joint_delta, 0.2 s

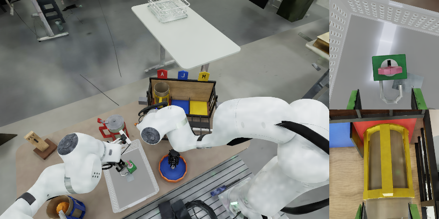R joints 17 -2 20 -129 -70 127 -65, 554 -188 181, 69 -42 -59, 53 85 2, 40. L joints -45 -15 9 -143 -17 142 52, 387 84 133, 9 -33 -94, -97 -25 0, 52. Camera 21 49 943, 53 -27 -80, -45 -89 0

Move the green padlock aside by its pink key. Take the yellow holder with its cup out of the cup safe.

R499509500504482498495500 L500500500500500500500501
